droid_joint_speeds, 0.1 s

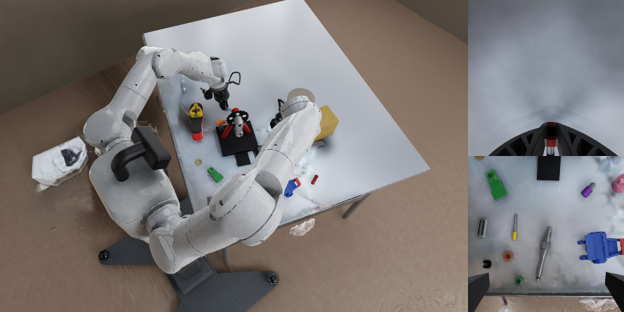R joints 64 -70 -65 -93 90 38 65, 391 -122 334, -5 21 -98, 94 -32 -12, 89. L joints -16 -62 79 -60 67 -27 30, 530 352 24, 15 -9 -98, 50 87 0, 17. Camera -6 -449 1199, 30 41 -86, 81 -59 0

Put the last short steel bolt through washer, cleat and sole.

[0.00, 0.00, 0.00, 0.00, 0.00, 0.00, 0.00, 0.01, -0.19, -0.02, 0.10, -0.14, 0.32, 0.17, 0.25, 1.00]
